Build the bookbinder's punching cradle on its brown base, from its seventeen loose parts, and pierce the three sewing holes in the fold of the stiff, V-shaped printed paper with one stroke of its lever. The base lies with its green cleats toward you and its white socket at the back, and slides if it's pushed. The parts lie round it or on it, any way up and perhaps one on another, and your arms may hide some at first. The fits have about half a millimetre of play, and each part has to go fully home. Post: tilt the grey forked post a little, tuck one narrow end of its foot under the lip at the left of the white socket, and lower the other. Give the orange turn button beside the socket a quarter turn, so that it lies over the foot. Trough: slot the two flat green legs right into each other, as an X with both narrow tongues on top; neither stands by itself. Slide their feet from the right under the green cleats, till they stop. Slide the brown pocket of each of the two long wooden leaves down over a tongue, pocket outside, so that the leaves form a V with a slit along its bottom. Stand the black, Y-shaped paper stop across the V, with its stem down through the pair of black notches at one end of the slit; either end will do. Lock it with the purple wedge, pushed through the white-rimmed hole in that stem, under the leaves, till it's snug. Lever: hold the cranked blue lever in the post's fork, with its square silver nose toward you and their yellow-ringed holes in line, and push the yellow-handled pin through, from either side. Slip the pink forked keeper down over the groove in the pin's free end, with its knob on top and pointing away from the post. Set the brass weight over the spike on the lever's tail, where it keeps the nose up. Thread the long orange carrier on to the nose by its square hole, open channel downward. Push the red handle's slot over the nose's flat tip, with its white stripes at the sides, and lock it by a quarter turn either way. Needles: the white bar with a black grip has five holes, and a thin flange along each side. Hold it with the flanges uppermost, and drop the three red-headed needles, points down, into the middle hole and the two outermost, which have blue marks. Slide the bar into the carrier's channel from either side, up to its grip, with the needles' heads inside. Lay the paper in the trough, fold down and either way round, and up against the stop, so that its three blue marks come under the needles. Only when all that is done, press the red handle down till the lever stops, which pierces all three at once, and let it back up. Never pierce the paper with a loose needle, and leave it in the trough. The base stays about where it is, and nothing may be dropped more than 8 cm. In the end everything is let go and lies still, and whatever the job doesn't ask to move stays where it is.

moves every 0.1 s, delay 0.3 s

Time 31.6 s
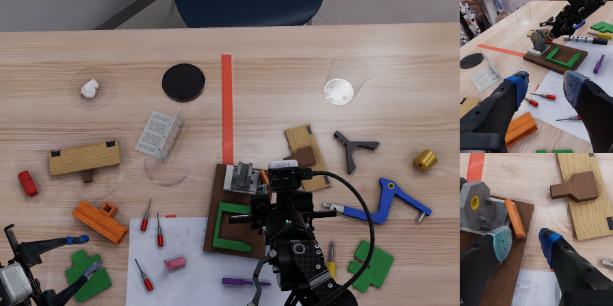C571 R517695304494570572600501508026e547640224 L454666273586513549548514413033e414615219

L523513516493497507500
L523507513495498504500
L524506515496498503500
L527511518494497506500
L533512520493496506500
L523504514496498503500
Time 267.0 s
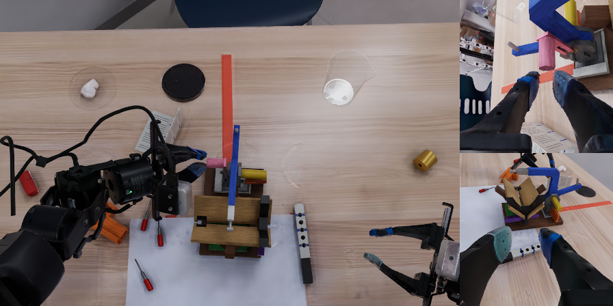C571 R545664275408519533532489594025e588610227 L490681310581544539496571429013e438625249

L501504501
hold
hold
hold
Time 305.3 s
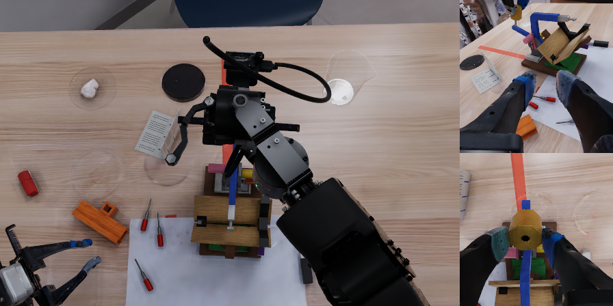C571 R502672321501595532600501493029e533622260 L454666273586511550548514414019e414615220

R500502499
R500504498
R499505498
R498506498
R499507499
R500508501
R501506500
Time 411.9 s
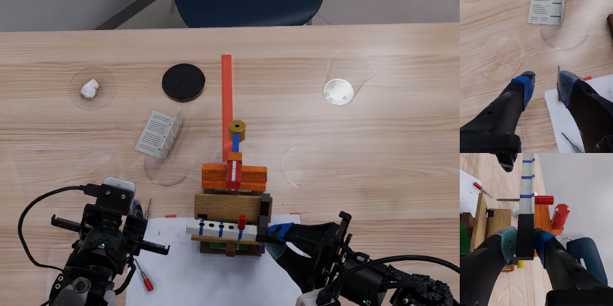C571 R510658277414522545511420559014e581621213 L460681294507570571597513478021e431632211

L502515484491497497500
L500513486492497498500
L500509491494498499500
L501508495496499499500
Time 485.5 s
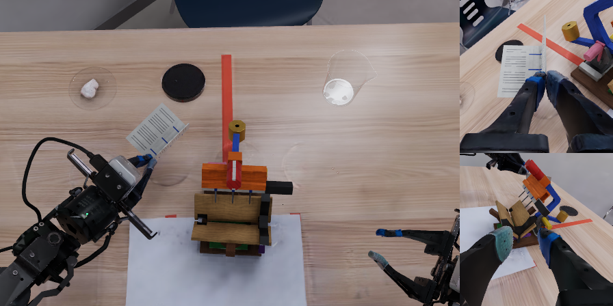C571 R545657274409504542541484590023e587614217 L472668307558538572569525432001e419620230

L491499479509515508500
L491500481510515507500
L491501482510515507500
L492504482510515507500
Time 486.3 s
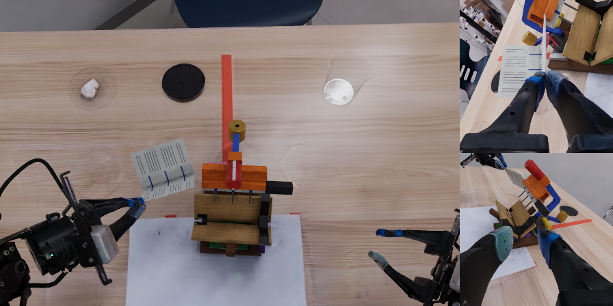C571 R545657274409504542541484590023e587614217 L469667288581534548523557421001e413612227

L497506492504507503500
L499506491506509503500
L498508490506508503499
L498504494504505502499
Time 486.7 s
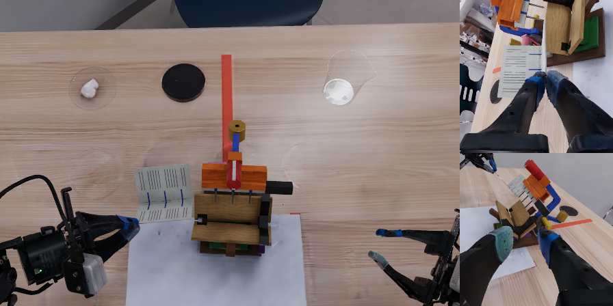C571 R545657274409504542541484590023e587614217 L468670282585536538506565425001e413612227

L500504496502503501499
L502505497501502501499
L503505497501502501499
L504505499
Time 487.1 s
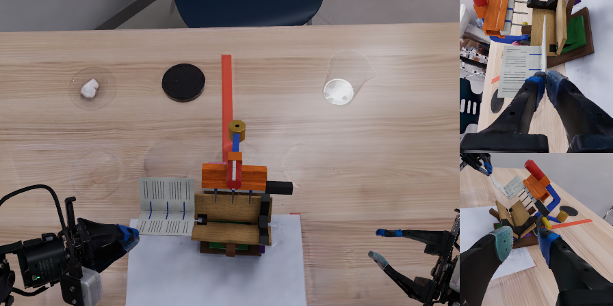C571 R545657274409504542541484590023e587614217 L467672278587537532497569428001e414613228

L504506500e504507497
L503505500e504507497
L501503501
L500502499
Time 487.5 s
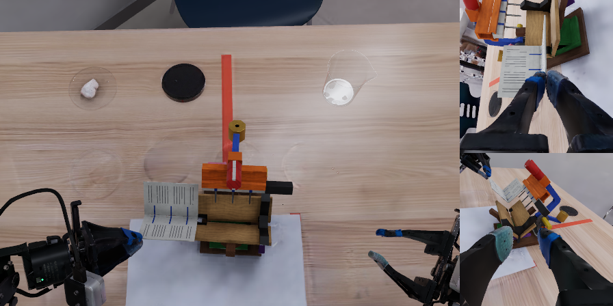C571 R545657274409504542541484590023e587614217 L468674278588537531495570429001e414614228

hold
hold
hold
hold
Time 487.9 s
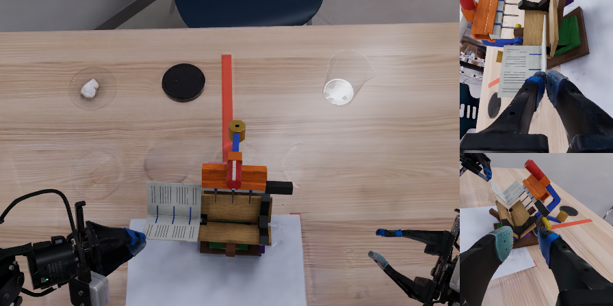C571 R545657274409504542541484590023e587614217 L469675278588537531495570429001e415616228

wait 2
L504501499
L508501497
L509504497
L508507498
L509507499
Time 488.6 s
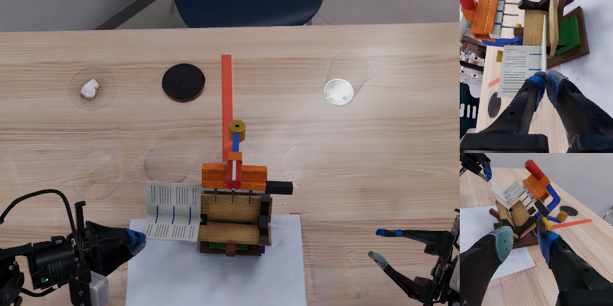C571 R545657274409504542541484590023e587614217 L469675278587537531495570429001e415616228

L511505499
L517503498
L521502496
L525501495
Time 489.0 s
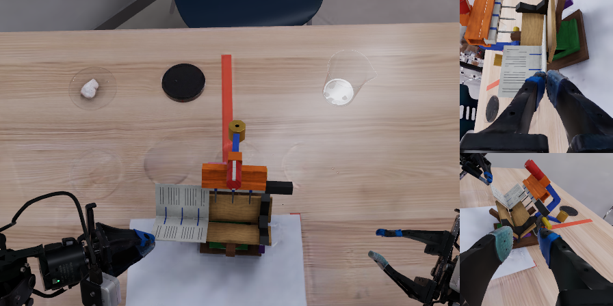C571 R545657274409504542541484590023e587614217 L473677278587537532496570429001e417618228

L524501495
L523501496
L520501496
L516500497
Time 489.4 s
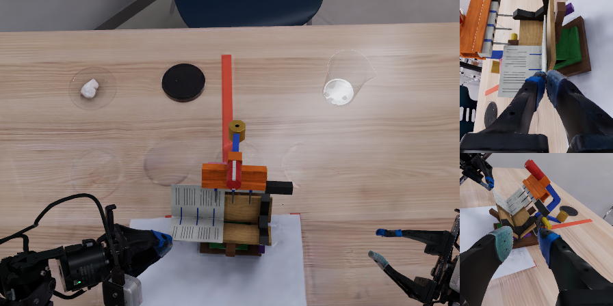C571 R545657274409504542541484590023e587614217 L480678278587537532496571429001e418619228

L510500497
L508500497
L508501498
L510501497
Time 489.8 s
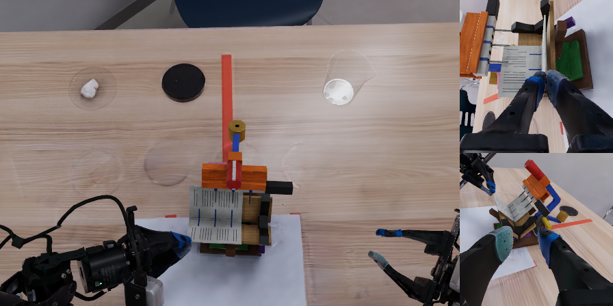C571 R545657274409504542541484590023e587614217 L486678277587537532496571429001e420621229

L510501497
L510501497
L508501497
L505500498
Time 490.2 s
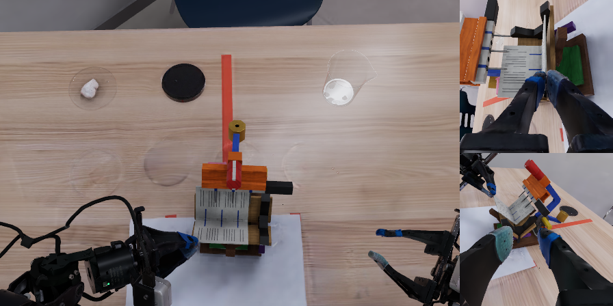C571 R545657274409504542541484590023e587614217 L488678277587537532496571429001e421622229

L503500498
L502500498
L501500499
L501501499
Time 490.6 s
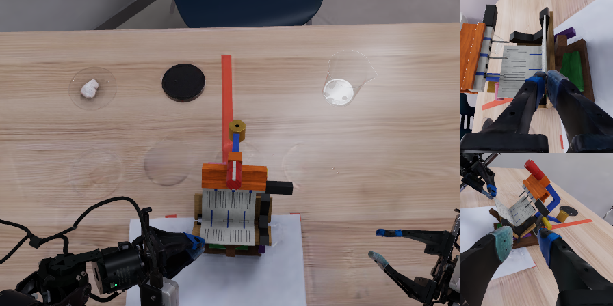C571 R545657274409504542541484590023e587614217 L490679277587537532496571429001e421623229

hold
hold
hold
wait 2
L502502501
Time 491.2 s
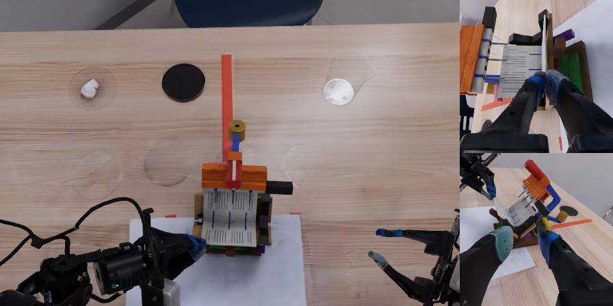C571 R545657274409504542541484590023e587614217 L491679276588537531496570429001e422623229

L503503503500501499499
L503504504500501498499
L502502504
L501501503
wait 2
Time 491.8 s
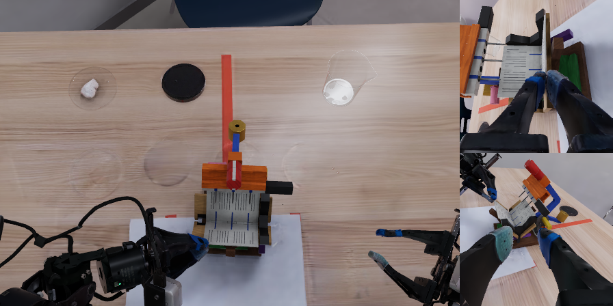C571 R545657274409504542541484590023e587614217 L492680277588536530496570428001e423624230

hold
L499499501501500500514
L500499501501500500509
L500500501500500500506
hold
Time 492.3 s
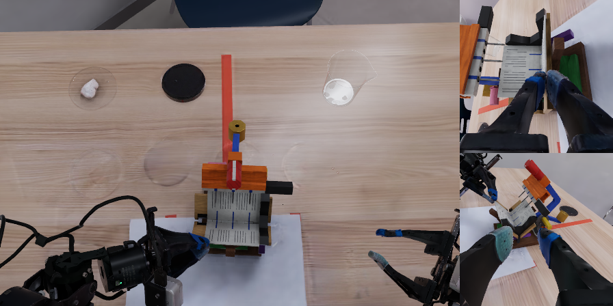C571 R545657274409504542541484590023e587614217 L492680277588536530496570429004e423625230

hold
hold
R489499507493502498500 L489495496
R479497514486504496500 L478490492
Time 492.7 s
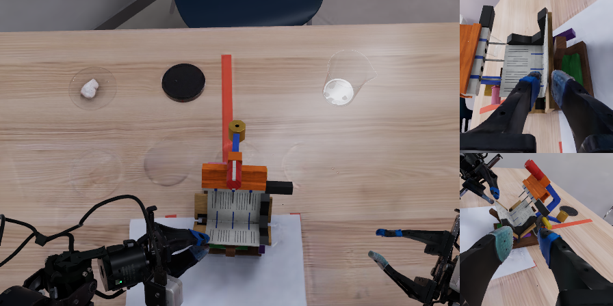C571 R545657274409504542541484590023e587613217 L492680277588535530496570429010e423624230

R471493515483503496500 L469486492496497496500
R471493514483503496500 L466485494492495493500
R471492514483503496500e505490508 L466485497489494491500
R471492515483504496500e504493512 L466484499488494489500
R471492516484504495484 L467484500488493489500
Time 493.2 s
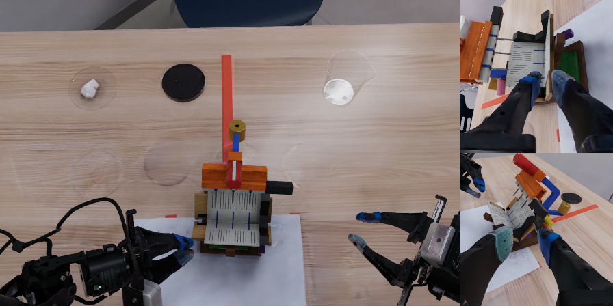C571 R537656281413518546546498589023e588611217 L485675275590532530501568427010e419620228

R470492515483504496484 L467484499488493489500
R470492516483504496485 L469483498488494489500
R469491516484503497494 L468484499488493489500
R470490517484503497500 L469483500489493489500
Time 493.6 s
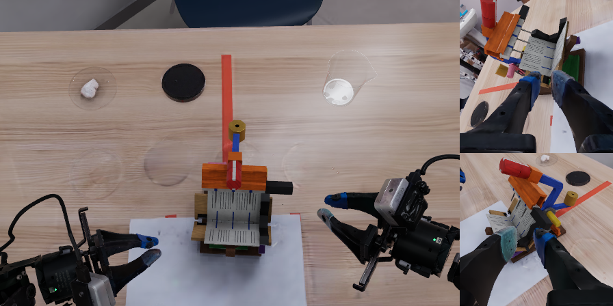C571 R527654287419536545554517583011e589610221 L474667274592520533518554418010e415616225

R470491517484504496500 L469483499488493489500
R470490518484504496500 L469483499488493488500
R472491516485503497500 L471484499489494489500
R482494512491502498500 L480491499493496494500
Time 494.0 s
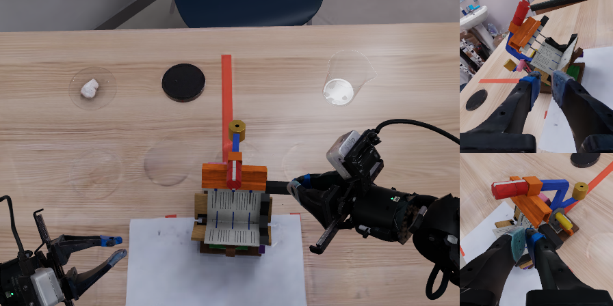C571 R516652294425553540561532572000e584616229 L464659273592508539534535413010e412612223

R486497510492502498500 L490497499497498499500
R487499508490503497500e479511517 L497499500
R485496509492502498500e477511517
R489496508494502499500 Le501503496
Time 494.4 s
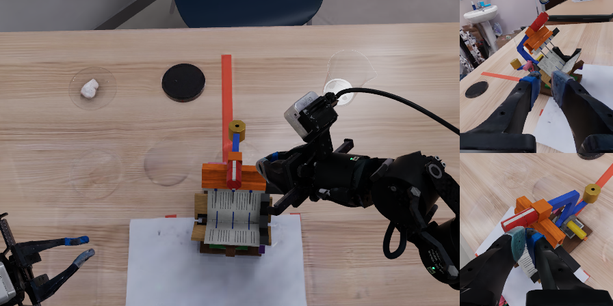C571 R507650299430564532567542562000e576621240 L455654273590502544543520412010e411609221

R493498507495502499500 Le501503496
R494502503496502499500
R493504500496501499500 L501501498
R493506499495501499500e487507504
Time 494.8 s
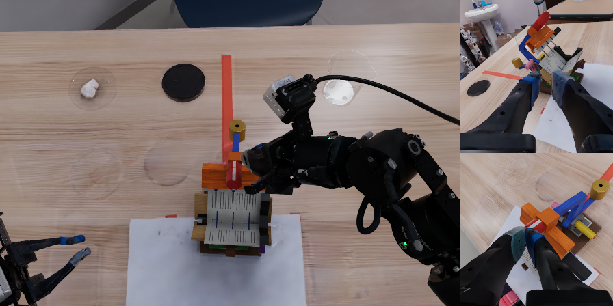C571 R502648302432568527569546556000e570624245 L454653273590502545543520412010e411609220

R492505500495501499500e486507504
R493504500496501500500
R497504499497500499500
R499503499
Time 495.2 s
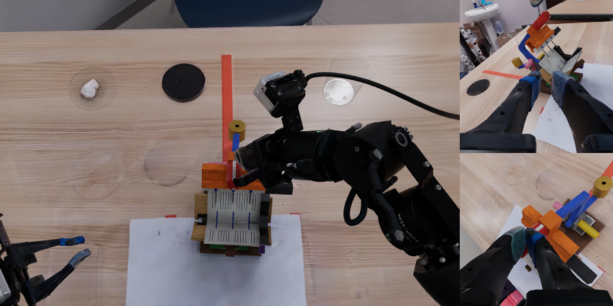C571 R500649302434571525571547553000e567624247 L454654273590502545543519412010e411609220

hold
hold
hold
hold
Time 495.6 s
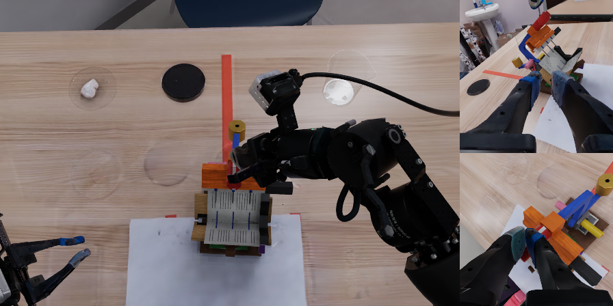C571 R499650302434572524571548551000e565625248 L454653273589502545544519412010e411609220

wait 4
R500505495501501500500
R500509490502502500500
R498511481509500499500
R499510477515500498500
R497510472517498499500
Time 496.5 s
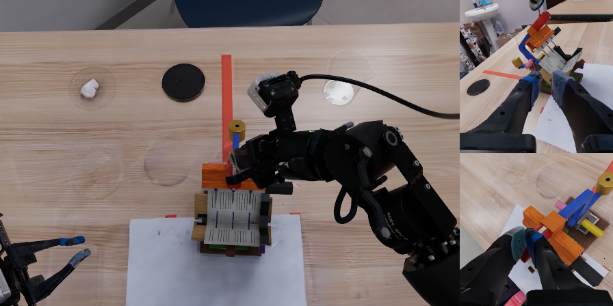C571 R498651301435572524572548551000e565626246 L454653273589502545543519412010e411609220

R497511471518498499500
R498514471518498499500
R498517471517497499500
R498519472516498499500
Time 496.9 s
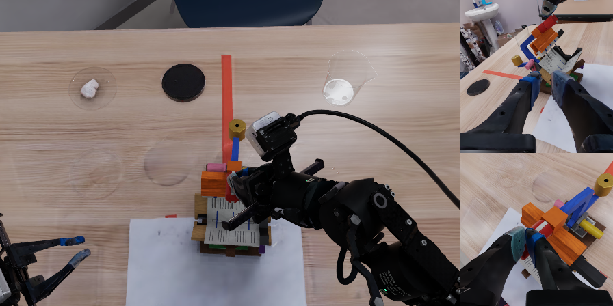C571 R498655295436565541573534559000e569628236 L454653273589502545543519412010e411609220

R499519474516498499500
R499518478513499499500
R502519483511500498500e498501479
R502517487510500498500e496502482
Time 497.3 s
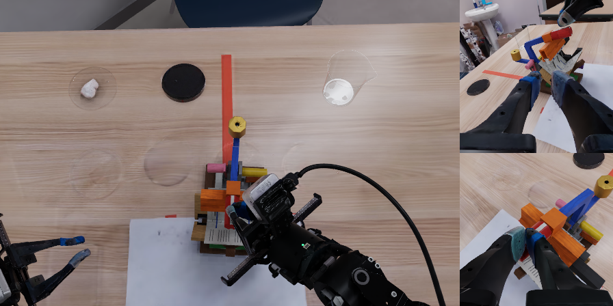C571 R497661284436550558572514568000e573628223 L454653273589502545543519412010e411609220

R500515488508500499500
R499511492508500500500
R499511492506500500500
R500510493505500500500
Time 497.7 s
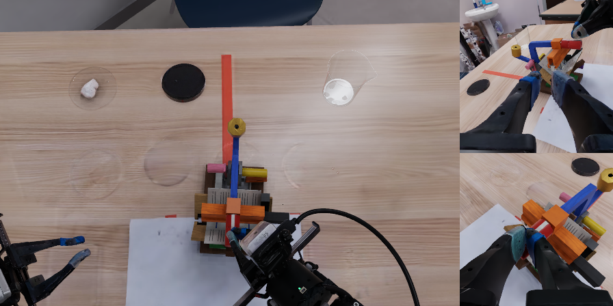C571 R498666280437542565572500569000e573629216 L454653273589502545543519412010e411609220

R501510493504500499500
R501510494503500499500
R501510494503500499500
R502510494503501499500
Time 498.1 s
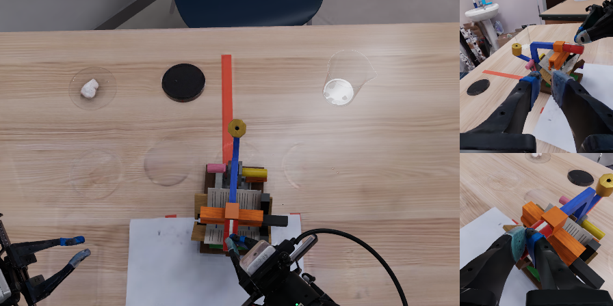C571 R497668278436535569572495569000e572629214 L454653273589502545543519412010e411609220

R502511494502501499500
R502511494
R502511495497500498500
R502510495496500498500
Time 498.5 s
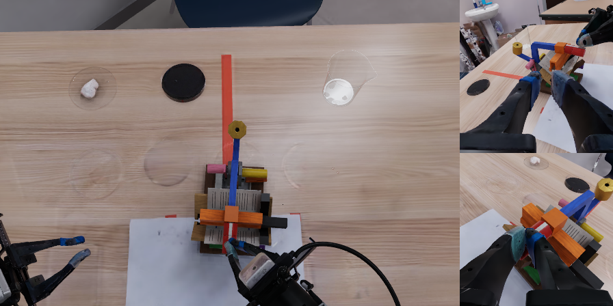C571 R497669277436528572572489568000e571630213 L454653273589502545543519412010e411609220

R502510495496500498500
R502510495496500498500
R502510495496500497500
R502510495496500498500
R502509496497500498500
R502509496497500498500
R502509496497500498500
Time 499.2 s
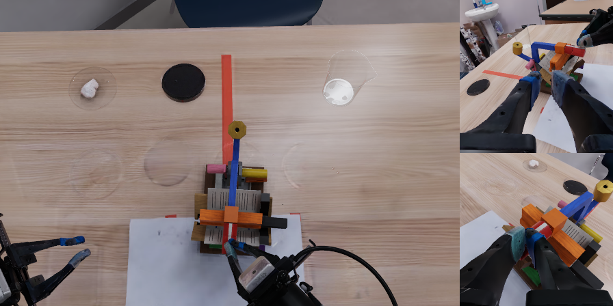C571 R497669277437527573573488568000e570630213 L454653273589502545543519412010e411609220

R503509496497500498500
R503508496497500498500
R502508496497500498500
R502508496496500498500
R502508496497500498500
R502508496497499498500
R502508496497499498500
R503501501489499499500
R504495506481499499500
R504487511480499499500
R504480515483500499500
R503476519486500501500
R501471523488500503500
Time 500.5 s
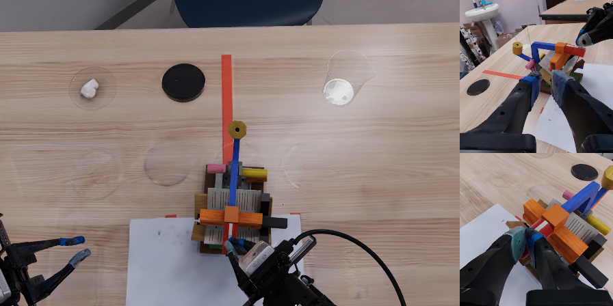C571 R497669278437544564572504569000e572629215 L454653273589502545543519412010e411609220

R499471524488500503500
R498471525489501503500
R497472526489501504500
R499475527488501504500
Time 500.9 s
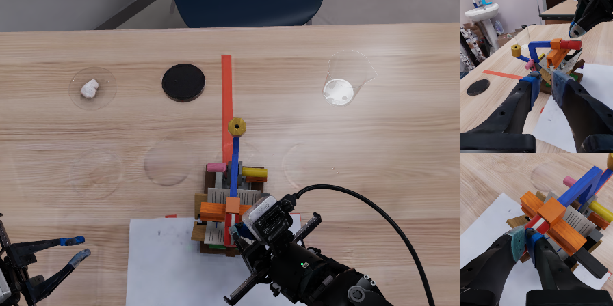C571 R499666282438559551572519566000e573629222 L454653273589502545543519412010e411609220

R501479529487502502500
R501481530487502502500
R501481530489502503500
R502482530490502502500e484495530
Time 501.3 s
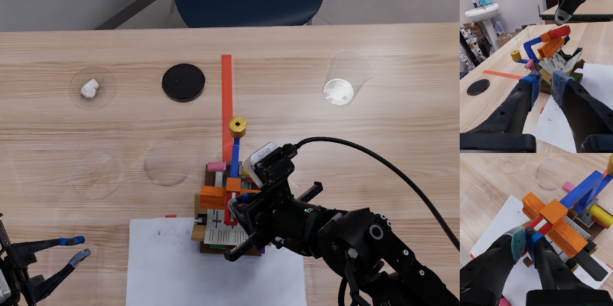C571 R498658290436569534572537559000e569629234 L454653273589502545543519412010e411609220

R507481522499501503500e495496515
R511480515509499504500
R520488502516497504500
R524495493519496506500
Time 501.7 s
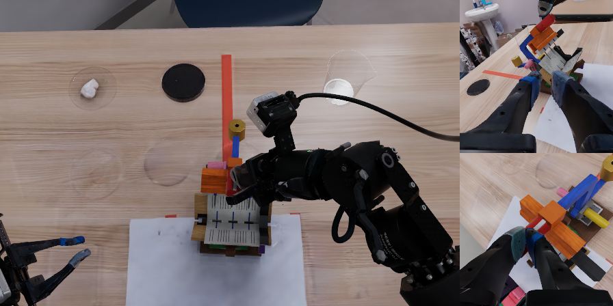C571 R499653299435572523571548552000e566628242 L454653273589502545543519412010e411609220

R527501485519495506500
R526500485520496506500
R525499485520496506524
R525500484519495506524
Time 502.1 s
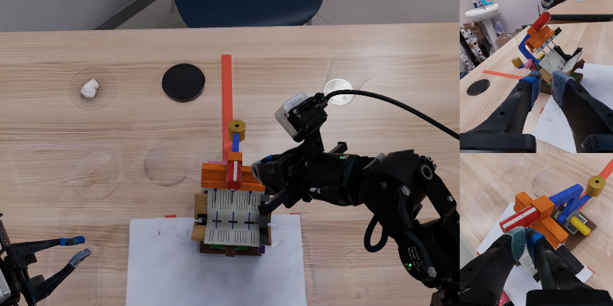C571 R508652297428562533564540565000e573626234 L454653273589502545543519412010e411609220

R526500484519495505540
R527501485518495505528
R527502484518495506516
R528502484518495506500
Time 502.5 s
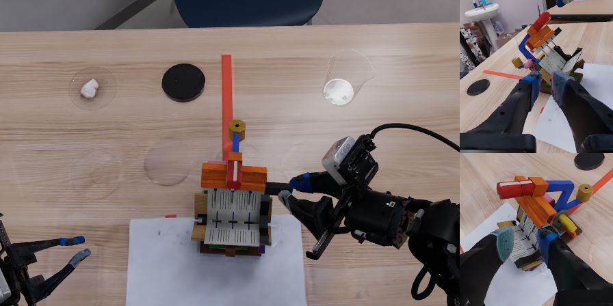C571 R517653291422547541557528577027e580622221 L454653273589502545543519412010e411609220

R528502484517496506500e512482493
R527501484517495506500
R524502484516495505500
R520501487514496505500
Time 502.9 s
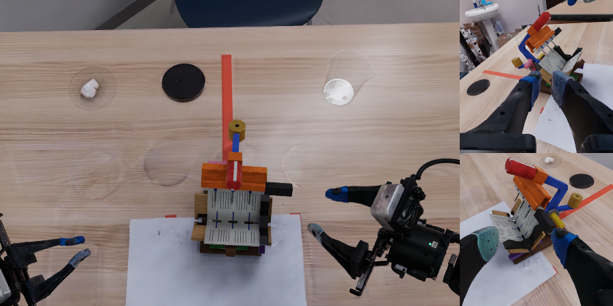C571 R530655284415527546550509586049e584617213 L454653273589502545543519412010e411609220

R516500490511497504500e505494508
R508498496507498503500e507492510
R508495497507497502500
R507492498509497504500
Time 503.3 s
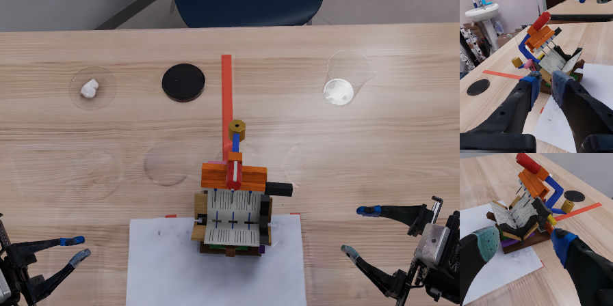C571 R538657278412516545545496589049e585615212 L454653273589502545543519412010e411609220

R508496496507498503500
R506495498507498503500e502497507
R504494498506498503500e503497508
R505494497506497502500
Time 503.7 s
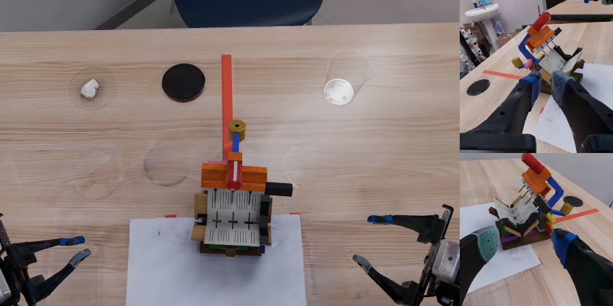C571 R542658276411511543543491590049e586614215 L454653273589502545543519412010e411609220

R506493498507498503500
R504494499506498503500
R500494500504499502500
R498493502503499502500
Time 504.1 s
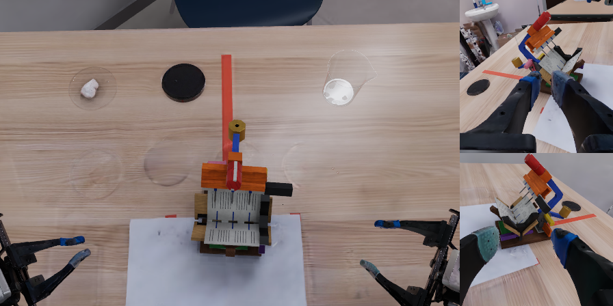C571 R544658274410507542541486590049e587614217 L454653273589502545543519412010e411609220

R498493501502499502500
R497492501502499503500
R497492501502499503500
R498494501
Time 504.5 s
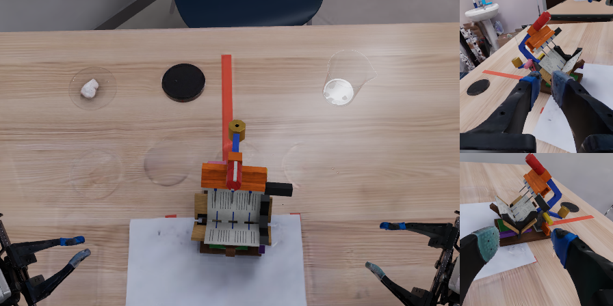C571 R545659274409506542541484590049e586614217 L454653273589502545543519412010e411609220

R499496501
R499497501
hold
hold
hold
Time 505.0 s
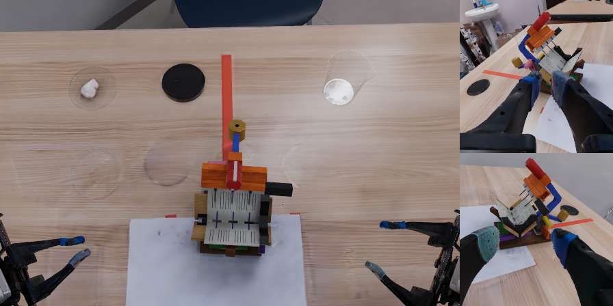C571 R545658274409504542540484590049e586614217 L454653273589502545543519412010e411609220

hold
hold
hold
hold
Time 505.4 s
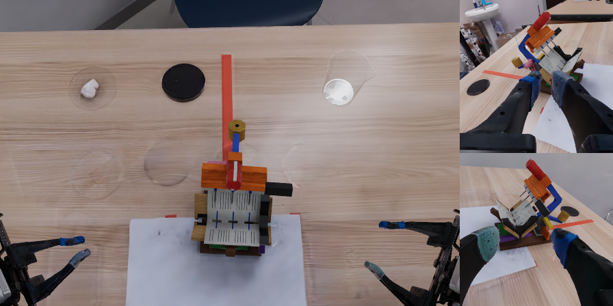C571 R545657274409504541540484590049e586614217 L454653273589502545543519412010e411609220

hold
hold
hold
hold
